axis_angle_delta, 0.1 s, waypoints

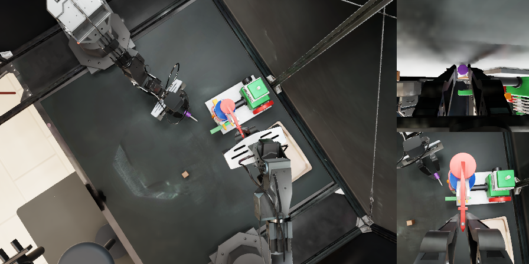R 200 -70 276, 5 35 -94, 99 -12 1, 6. L 112 80 11, 31 -77 -56, 93 38 -1, 14. Camera 92 -31 1059, 2 3 -100, 84 -55 0

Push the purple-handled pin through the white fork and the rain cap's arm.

right position: 0.1 0.0 0.0; rotation: -0.53 0.34 0.78 0.9; gripper: 0.0
left position: 0.0 0.0 1.7; rotation: 0.64 0.68 -0.35 0.5; gripper: 0.0
